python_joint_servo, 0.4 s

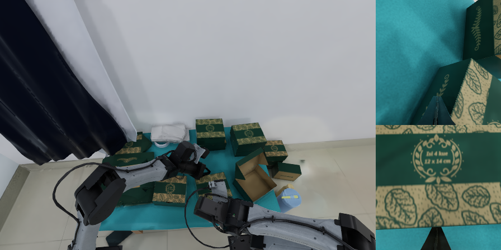R joints 65 59 33 -49 26 57, 145 -171 78, 49 2 -87, 8 -100 3, 0. L joints -50 123 80 -2 28 -22, 286 -156 63, 3 -78 -63, -65 -50 58, 0. Camera -46 -63 833, 62 -2 -78, -7 -100 -3
right.servo_j([1.134, 1.036, 0.568, -0.855, 0.455, 0.989])
right.gripper.move(0.000)
left.servo_j([-0.875, 2.153, 1.402, -0.043, 0.491, -0.391])
left.gripper.move(0.000)

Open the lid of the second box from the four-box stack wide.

right.servo_j([1.148, 1.032, 0.578, -0.860, 0.477, 1.005])
left.servo_j([-0.879, 2.157, 1.403, -0.046, 0.502, -0.389])
